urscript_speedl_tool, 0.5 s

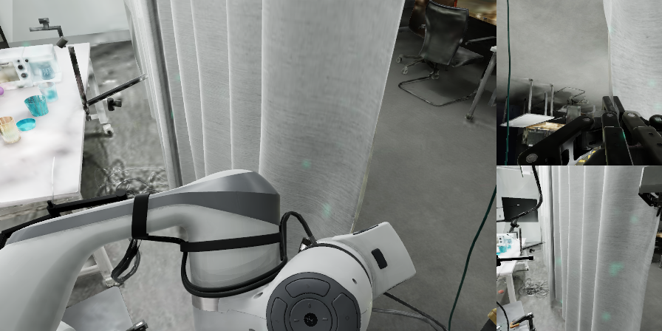R 161 485 371, 32 66 68, -90 -2 45, 3. Camera 1027, 0 62 78, 100 0 0

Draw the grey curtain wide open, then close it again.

speedl(in_tool([0.050, -0.077, -0.059, 0.00, 0.00, 0.00]), a=5)
rq_move(254)
